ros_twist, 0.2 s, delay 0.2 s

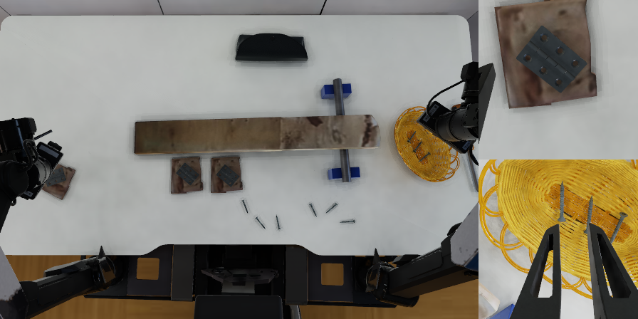R 334 -406 98, 17 -12 -98, -59 -81 0, 19. L 231 436 65, 16 32 -93, 88 -48 -1, 96. Camera 151 2 840, 14 1 -99, 3 -100 0

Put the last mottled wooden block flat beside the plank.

right_twist: {linear: {x: 0.000, y: 0.000, z: 0.000}, angular: {x: 0.00, y: 0.00, z: 0.00}}
right_gripper: {position: 0.019}
left_twist: {linear: {x: 0.001, y: 0.001, z: 0.001}, angular: {x: 0.00, y: 0.00, z: 0.00}}
left_gripper: {position: 0.097}
